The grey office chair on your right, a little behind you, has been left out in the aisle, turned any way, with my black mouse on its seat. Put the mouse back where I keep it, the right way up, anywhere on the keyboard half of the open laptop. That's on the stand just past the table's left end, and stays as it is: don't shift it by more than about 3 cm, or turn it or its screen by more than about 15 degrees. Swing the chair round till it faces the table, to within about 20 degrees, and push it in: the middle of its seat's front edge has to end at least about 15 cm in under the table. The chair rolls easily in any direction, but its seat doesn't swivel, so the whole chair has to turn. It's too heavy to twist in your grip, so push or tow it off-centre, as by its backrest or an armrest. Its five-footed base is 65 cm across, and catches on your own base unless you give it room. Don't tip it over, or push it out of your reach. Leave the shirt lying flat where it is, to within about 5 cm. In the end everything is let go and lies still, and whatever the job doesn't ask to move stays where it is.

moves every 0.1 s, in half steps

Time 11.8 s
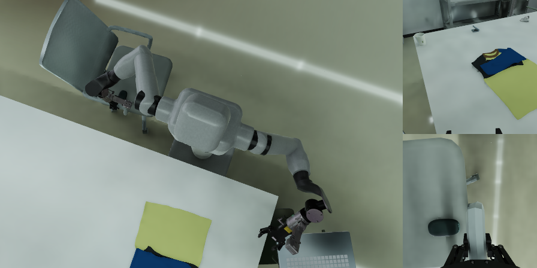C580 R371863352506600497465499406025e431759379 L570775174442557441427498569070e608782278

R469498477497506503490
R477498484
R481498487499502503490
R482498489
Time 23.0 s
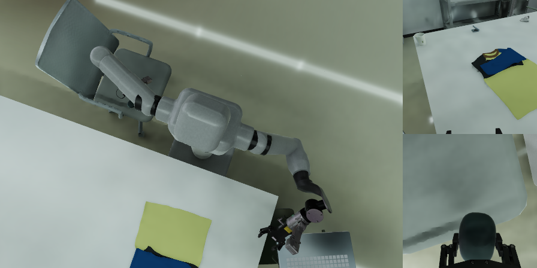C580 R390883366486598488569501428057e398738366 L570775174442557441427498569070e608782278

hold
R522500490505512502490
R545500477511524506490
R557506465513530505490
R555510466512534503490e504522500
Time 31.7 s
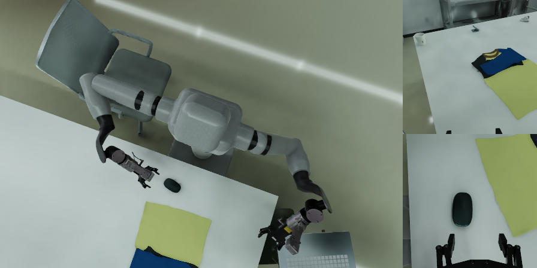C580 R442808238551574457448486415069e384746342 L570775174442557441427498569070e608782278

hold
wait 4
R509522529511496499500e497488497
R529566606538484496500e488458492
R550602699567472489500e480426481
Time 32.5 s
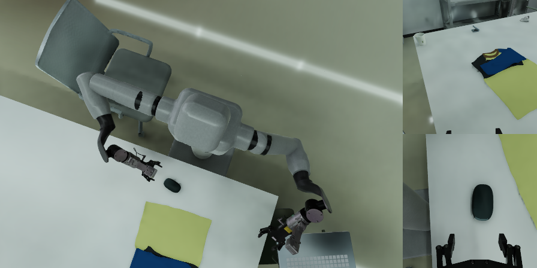C580 R444814248554578468453497412069e383743342 L570775174442557441427498569070e608782278

R552596751580470487500e479414464
R540562744576474489500e481420454
R517526675557482494500e488448464
R511510585527492496500e495480480
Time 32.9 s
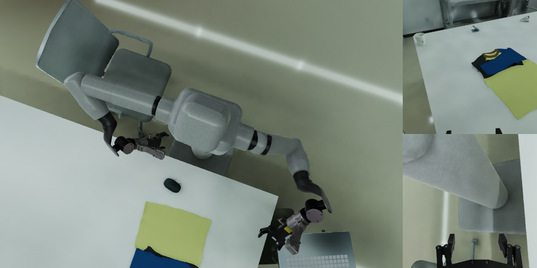C580 R453828293562576519471545416069e380728334 L570775174442557441427498569070e608782278

R504502522506498499500
hold
hold
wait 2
L496502500e499500498
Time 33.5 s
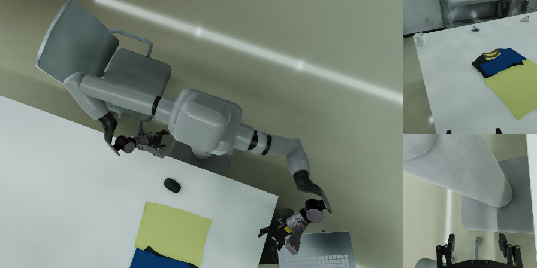C580 R453828294562576520471546416069e380728334 L570775174442557441427498569070e608782278

L486506498500504500500e497502495
L468510497501510502500e495504489
L454514495502514504500e493506481
L438520494502516504500e492508477
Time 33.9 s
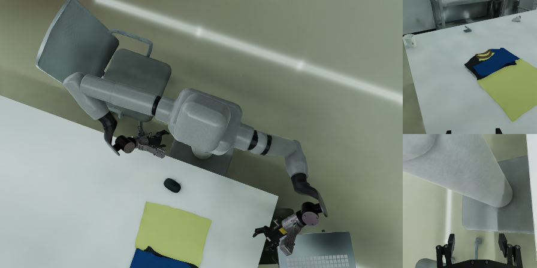C580 R453828294562576520471546416069e380728334 L564777174438556445432496573070e607783276

L422522494502520504500e487510473
L409524498500524504500e485510467
L400524502500528504500e484510466
L387526508502530504500e483510459
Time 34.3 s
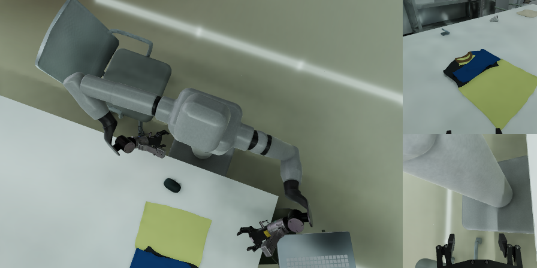C580 R453828294562576520471546416069e380728334 L544783173427555458447494585070e604785269

L381526513499532503500e482508456
L376526522499536503500e481506454
L371526531500538500500e479504450
L371526540497538499500e478502448
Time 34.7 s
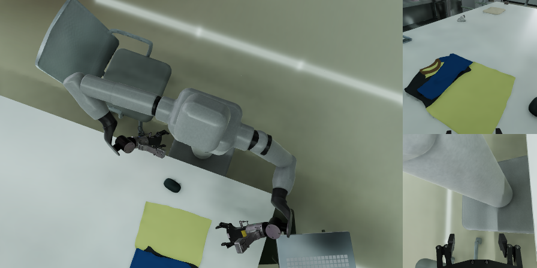C580 R453828294562576520471546416069e380728334 L518789179419554478470494595070e600786259

L376526546497538499500e479498450
L380528555497538497500e478496448
L388532563496540495500e478494448
L396534570496540495500e478490448
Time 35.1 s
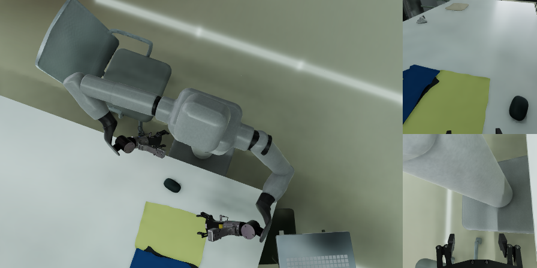C580 R453828294562576520471546416069e380728334 L494796191417555500498497600070e595785249

L407536571495538494500e479488450
L421540576496536491500e478486453
L433544575495534489500e479484455
L446546574493534490500e482482456
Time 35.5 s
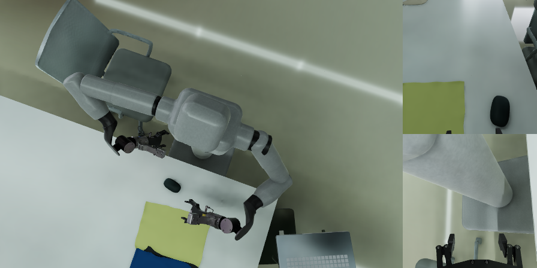C580 R453828294562576520471546416069e380728334 L478804206423561519524500597070e591782240

L459546569493532490500e483480459
L470548564495528489500e485480463
L480546558495526489500e485480467
L490544549497524488500e487482471
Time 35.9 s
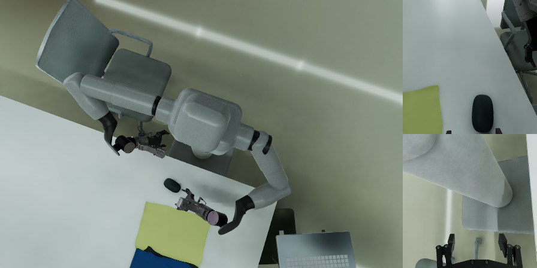C580 R453828294562576520471546416069e380728334 L473814219433567531543501590070e588778233

L494540540496520491500e488482475
L498534534497516493500e493484479
L504528527497512493500e495486485
L504520518497508495500e497490488
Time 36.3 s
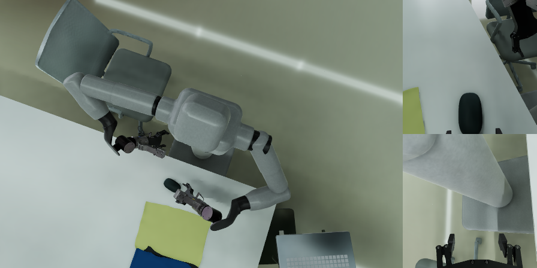C580 R453828294562576520471546416069e380728334 L472821226440571537552500585070e587776229

L502512510498506496500e497494493
L501504502e498498496
hold
hold
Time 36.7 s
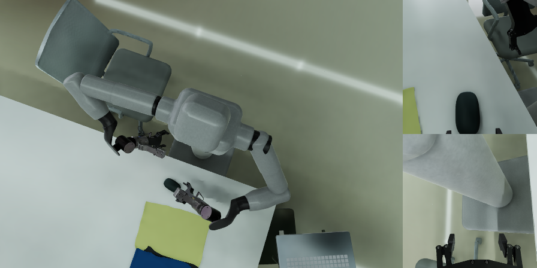C580 R453828294562576520471546416069e380728334 L472822227441572537554500584070e586775228

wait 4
L493510503500498500500
L485518507500496500500
L484524512
L484524512502496499500
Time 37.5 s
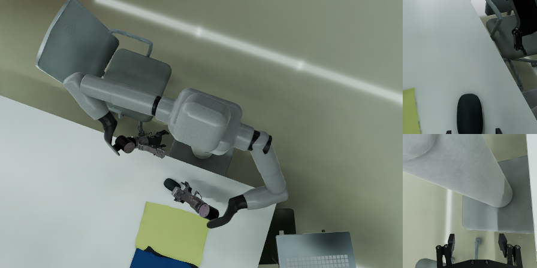C580 R453828294562576520471546416069e380728334 L469825228441572536552501585070e584777229

L484524512502494499500
L485520511
L485520511500498500500
L484522509500496500500
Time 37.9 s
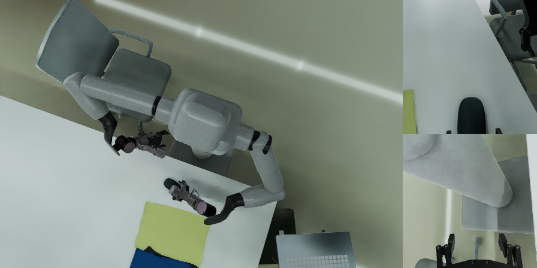C580 R453828294562576520471546416069e380728334 L466828229440572534550501587070e582779230

L484524512502496499500
L484524512502496499500
L484524512502496499500
L487522510502496499500
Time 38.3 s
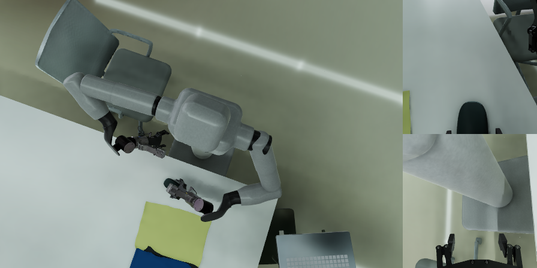C580 R453828294562576520471546416069e380728334 L462833231439572532547500588070e579782231

L485520511
L484522509
L488518508
L492514506
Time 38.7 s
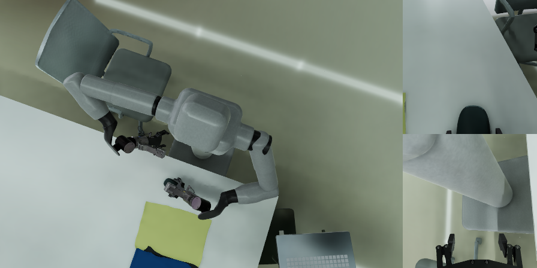C580 R453828294562576520471546416069e380728334 L460836232439572532546500589070e577784232

L494512505
L496508506500500500460
L500504504500500500460
L501500502500500500460
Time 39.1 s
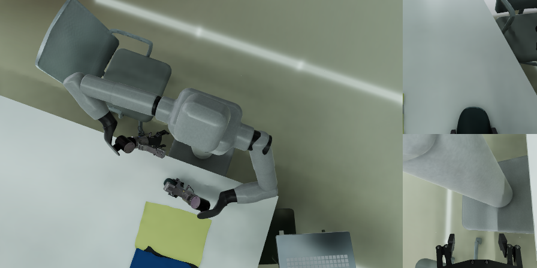C580 R453828294562576520471546416069e380728334 L459837232439572532546500589057e576784232

L501500502500500500460
L501500502500500500460
L501502502500500500460
L518460492501498502490
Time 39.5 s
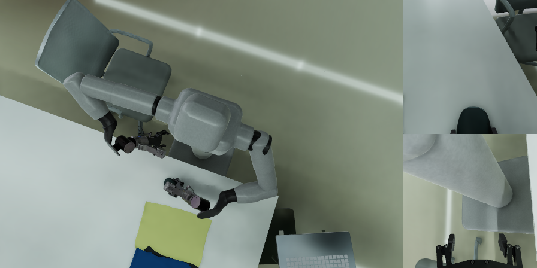C580 R453828294562576520471546416069e380728334 L459837233438572532546500589057e576784232

L535418481
L546402461501488506490
L549406453501480513490
L559416451504474514490
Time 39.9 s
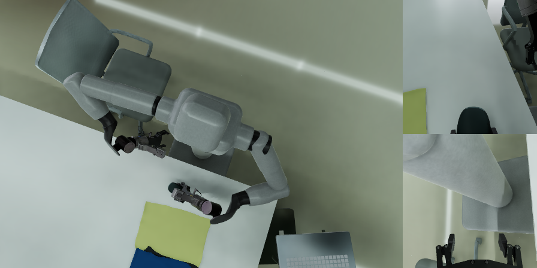C580 R453828294562576520471546416069e380728334 L469818226431567528537500593057e589778234

L561420452504470514490
L562420449504470514490
L563420451505472515490
L562420449505470515490
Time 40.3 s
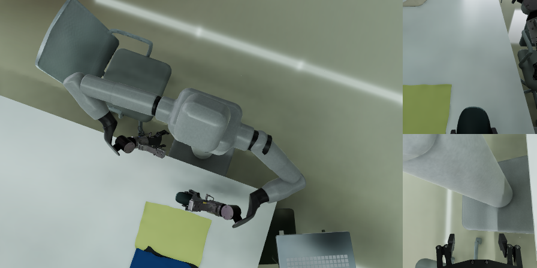C580 R453828294562576520471546416069e380728334 L481801216420558514516498599057e604771242

L563422451504470514490
L563422451504472514490
L563422451504472514490
L565424450504470514490e558420544
